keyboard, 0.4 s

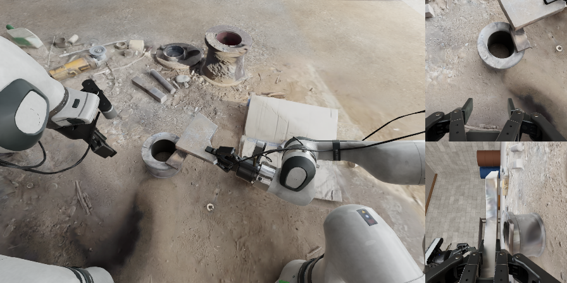R 19 630 405, -89 -1 45, 0 100 1, 21. L -279 531 350, 18 97 16, 64 0 -76, 62. Camera 769, 4 81 58, 100 -5 0

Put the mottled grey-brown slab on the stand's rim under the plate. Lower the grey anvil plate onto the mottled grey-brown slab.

R> a40 r1 s20 e2 x20
